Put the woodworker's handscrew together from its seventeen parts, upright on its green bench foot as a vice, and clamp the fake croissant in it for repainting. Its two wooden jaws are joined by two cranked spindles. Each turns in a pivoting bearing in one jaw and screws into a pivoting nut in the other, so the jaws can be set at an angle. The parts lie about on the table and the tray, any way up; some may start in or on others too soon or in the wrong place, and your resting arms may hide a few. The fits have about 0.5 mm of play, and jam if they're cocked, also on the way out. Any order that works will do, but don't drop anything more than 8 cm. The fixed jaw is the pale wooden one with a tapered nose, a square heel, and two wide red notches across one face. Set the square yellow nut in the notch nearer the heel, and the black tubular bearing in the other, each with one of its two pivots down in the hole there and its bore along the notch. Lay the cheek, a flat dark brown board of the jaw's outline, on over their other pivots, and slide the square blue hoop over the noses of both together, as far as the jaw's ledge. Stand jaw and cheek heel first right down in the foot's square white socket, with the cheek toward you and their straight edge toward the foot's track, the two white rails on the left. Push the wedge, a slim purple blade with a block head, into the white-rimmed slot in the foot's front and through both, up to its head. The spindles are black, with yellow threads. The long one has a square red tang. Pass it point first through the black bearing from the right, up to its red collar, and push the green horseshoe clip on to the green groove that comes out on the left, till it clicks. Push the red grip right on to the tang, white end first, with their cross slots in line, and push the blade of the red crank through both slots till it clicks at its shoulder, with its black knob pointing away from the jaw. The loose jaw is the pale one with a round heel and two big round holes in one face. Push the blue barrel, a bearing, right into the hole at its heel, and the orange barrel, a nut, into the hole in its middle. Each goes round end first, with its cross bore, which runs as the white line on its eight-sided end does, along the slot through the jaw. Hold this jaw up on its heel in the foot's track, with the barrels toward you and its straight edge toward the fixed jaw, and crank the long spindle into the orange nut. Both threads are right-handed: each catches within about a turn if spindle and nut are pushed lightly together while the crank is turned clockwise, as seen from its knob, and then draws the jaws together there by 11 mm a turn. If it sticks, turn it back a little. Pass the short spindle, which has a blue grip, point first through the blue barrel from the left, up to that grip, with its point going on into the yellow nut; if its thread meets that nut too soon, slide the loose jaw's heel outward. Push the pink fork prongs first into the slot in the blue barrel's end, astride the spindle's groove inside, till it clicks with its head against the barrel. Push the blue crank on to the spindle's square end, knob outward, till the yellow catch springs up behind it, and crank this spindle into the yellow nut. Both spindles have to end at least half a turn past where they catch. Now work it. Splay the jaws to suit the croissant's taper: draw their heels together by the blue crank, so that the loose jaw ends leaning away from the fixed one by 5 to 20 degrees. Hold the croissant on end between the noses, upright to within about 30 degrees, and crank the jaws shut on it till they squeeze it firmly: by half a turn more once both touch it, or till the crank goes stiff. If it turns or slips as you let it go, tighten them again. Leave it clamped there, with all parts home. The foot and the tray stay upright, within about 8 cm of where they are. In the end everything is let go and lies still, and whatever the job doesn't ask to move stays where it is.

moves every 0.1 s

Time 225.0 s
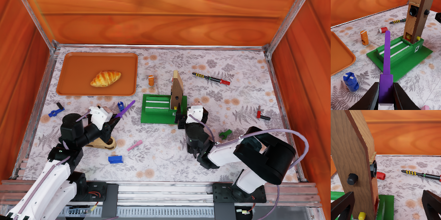C561 R527700367494509599600501506077 L460700349564534569573498432014

R518510489489478489500 L507505508501479499490
R516516487487474485500 L507505511502476499490
R526518484486472483500 L521509504502478499490
R525516482486471483500 L521510504502476498490
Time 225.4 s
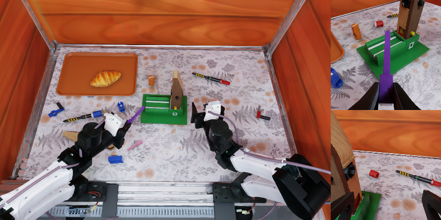C561 R540695366481514597598498519077 L470706345558539572578499438014

R508524481486473484500 L507504511503475497490
R501532479484472484500 L506499513505473495490
R501533479483472485500 L511496511505474493490
R507523481486475488500 L520495507505477493490
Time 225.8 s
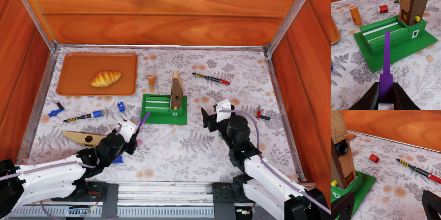C561 R548700364469529591593491535077 L476715343545546576586502448014

R506510482490475491500 L525493507505476492490
R502501483492473493500 L528488509506475490490
R504498483493473494500 L533488507507475488490
R496498484495477496500 L519487508506479489490
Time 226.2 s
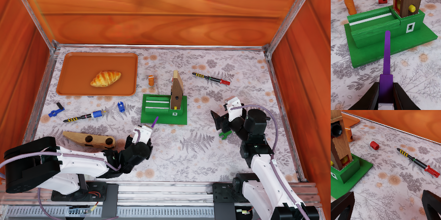C561 R556700362460538583588489547077 L487720341534548581591503460014

R493494484497477500500 L518492506505479491490
R495492486498477504500 L519497503504479493490
R504485490500478506500 L529508497502480497490
R498486491501481505500 L515507498502483498490
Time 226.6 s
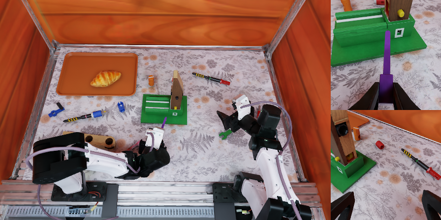C561 R560697361451539578583491556077 L497721340528547584595498470014

R493482489503480508500 L510509498502483500490
R493478489504480510500 L511511497502482502490
R500472492505482512500 L521515494502482503490
R496478492504484510500 L511510496503486503490
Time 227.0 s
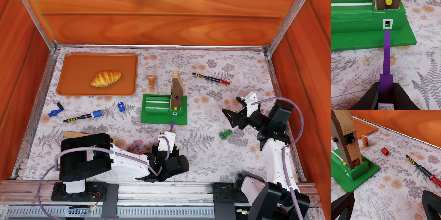C561 R564692362440533573576497564077 L509726337518551584598494482014

R491482490504485509500 L502509500504486504490
R490487490503486508500 L498508503504486506490
R494487492503488508500 L505508504504487506490
R495488493503490507500 L503506502505490505490
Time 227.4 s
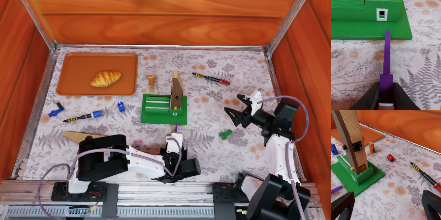C561 R564689362433528569572500569077 L514730337511554584599493492014

R493491492502491505500 L495503506506492506490
R492493492502492504500 L491502510507494506490
R492494492501493503500 L492500513507495506490
R493495493501494503500 L494498515507495505490
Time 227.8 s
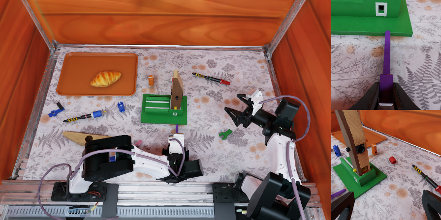C561 R564688361431527568570500571077 L515731337508555583600494494014

R493495493501495503500 L495497514507495505490
R494496494501495503500 L494496516507496505490
R496497496500497502500 L492497516507496506490
R498498497 L492498516507497506490
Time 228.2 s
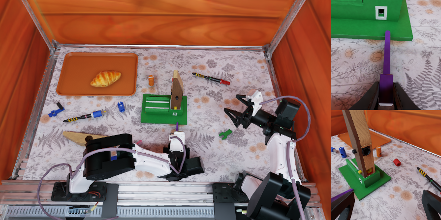C561 R562687360428525565567501574077 L515731339507554584600494496014

L492498513507497506490
L494498511507497505490
L495498509507498505490
L495498508507498504490
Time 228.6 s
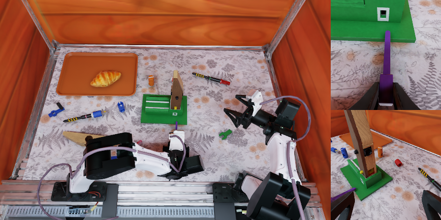C561 R562687360428524564567501574077 L515731340506554584600496496014

L495497508507498504490
L495497508507497504490
L495497508506497504490
L496496507505498503490
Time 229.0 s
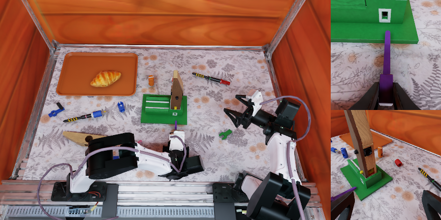C561 R562687360428524564567501574077 L514732341504552585600498497014

L497494505504498501490
L498495502
L500497501
hold
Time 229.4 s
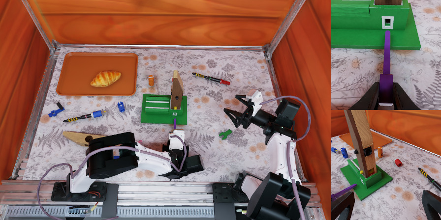C561 R562687360428524564567501574077 L513731342502549587600499498014

hold
hold
L499501499
L499501499
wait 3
L499501502499501501490
L499500505
L499501505
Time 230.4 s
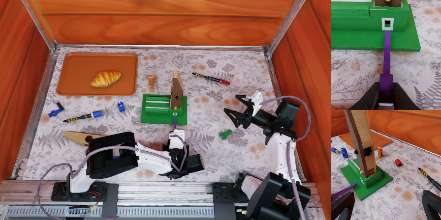C561 R562687360428524564567501574077 L513730343502549587600500498014

L499500506499501502490
L500500506
L501500505
L502500503
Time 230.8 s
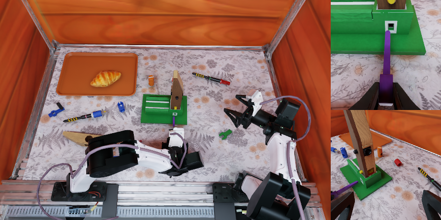C561 R562687360428525565567501574077 L512730345500549587600503499014

L503500501
L504500500
L504500500
L504500500
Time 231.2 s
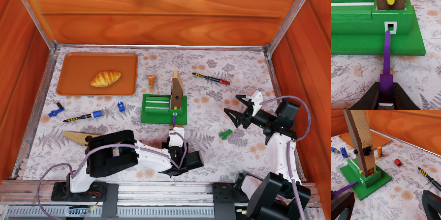C561 R562687360428525565567501574077 L512730345500549587600503498014

L503501500
hold
hold
hold
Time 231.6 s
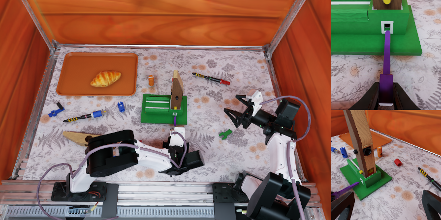C561 R562687360428525565567501574077 L513731345502549587600501497014

L498500499
L498500499
L498500499
L498499499
hold
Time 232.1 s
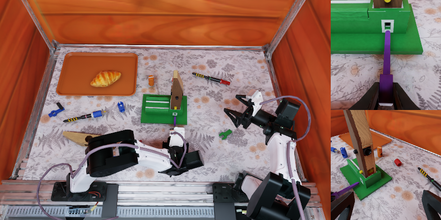C561 R562687360428525565567501574077 L513731345502550587600501497014

hold
L500498500
L500498500
L500498500
L500498500
L500498500
L500498500
L500498500
hold
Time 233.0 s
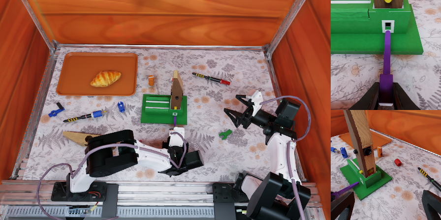C561 R562687360428525565567501574077 L513731345502550587600501497014

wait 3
L500500503
L500499506
L501499508
L502499507
L503499504
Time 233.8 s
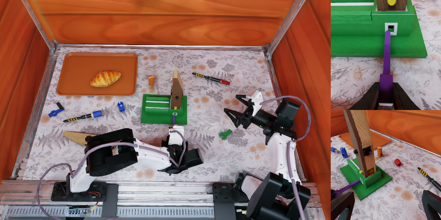C561 R562687360428525565567501574077 L512731347500550587600502498014

L505499502
L505499502
L505498502
L505499501
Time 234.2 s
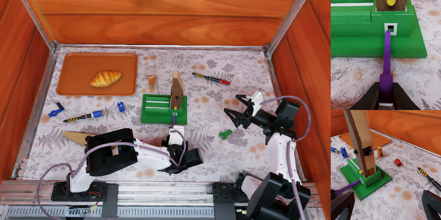C561 R562687360428525565567501574077 L512731347500550587600503498014

L504499501
L504499501
L503499501
L502499501
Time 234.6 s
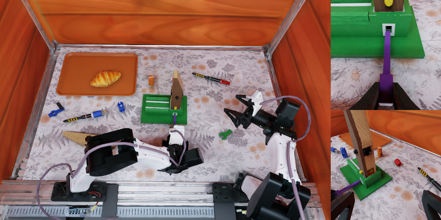C561 R562687360428525565567501574077 L513730347501550587600502497014

hold
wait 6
L501499503
L501500506
L501500508
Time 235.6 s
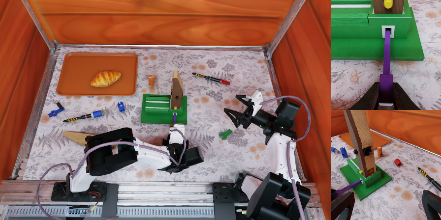C561 R562687360428525565567501574077 L513730348501550587600501498014

L501500509
L502501505
L502501502
hold
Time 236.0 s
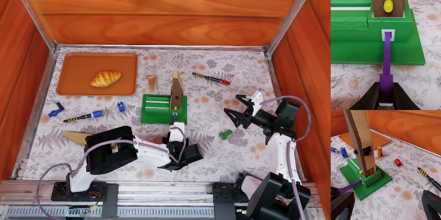C561 R562687360428525565567501574077 L513730350501550587600501498014

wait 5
L500501503
L500501506499499500490
L500501509
L500501511
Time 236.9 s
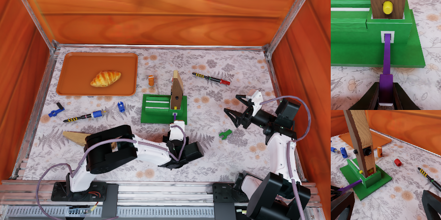C561 R562687360428525565567501574077 L513730351502551586600501498014

L500501510
L500502509
L500501510
L501501509
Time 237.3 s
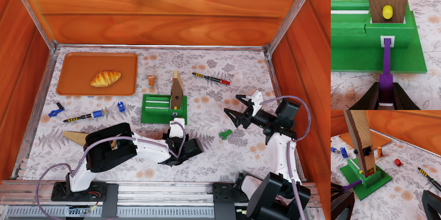C561 R562687360428525565567501574077 L513730353502552585600501497014

L501501510
L501502511
L501502511
L501502512
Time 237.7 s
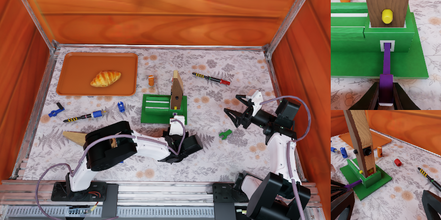C561 R562687360428525565567501574077 L513730356502553585600501497014

L501501512
L501501511
L501501512
L501501512503499499490
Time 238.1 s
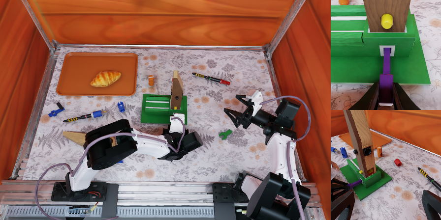C561 R562687360428525565567501574077 L513730358502553585600502497014

L501501512503499499490
L501501512503499499490
L501500513503499499490
L501500512503498499490
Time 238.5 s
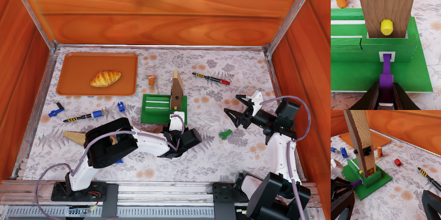C561 R562687360428525565567501574077 L514730361502553585600501496014

L501500513503498499490
L501500513503498500490
L501500515503498499490
L502500517503498499490
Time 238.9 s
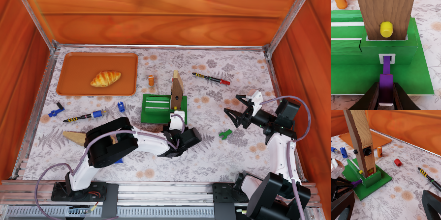C561 R562687360428525565567501574077 L513730361502553585600503496014

L502500520503498498490
L500500500500500500490
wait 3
L500500501501499499490
L500501500502499498490
L500501500503499498490
L500501500503499498490
L500501500503498498490
L500501500503498498490
L500501500503499498490
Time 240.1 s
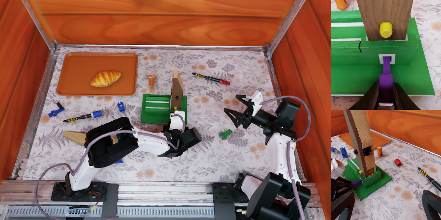C561 R562687360428525565567501574077 L514730361502552585600503496014

L500501500503499498490
L500499503503498498490
L500498506503497498490
L500497506503497498490
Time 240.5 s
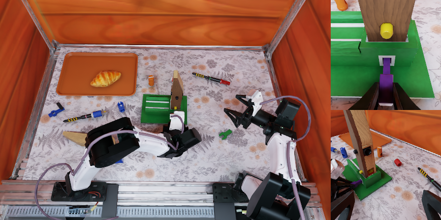C561 R562687360428525565567501574077 L514731362502550587600501497014

L501496507503497498490
L501494509504496497490
L501494508503497497490
L501493509503496497490
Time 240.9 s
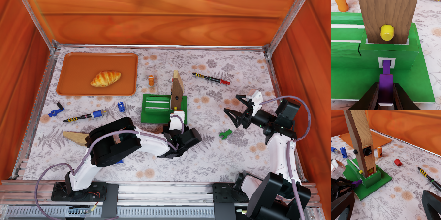C561 R562687360428525565567501574077 L514731363502548588600500498014

L500492509503496498490
L500491510503497498490
L499491512502499498490
L500491513501498498490
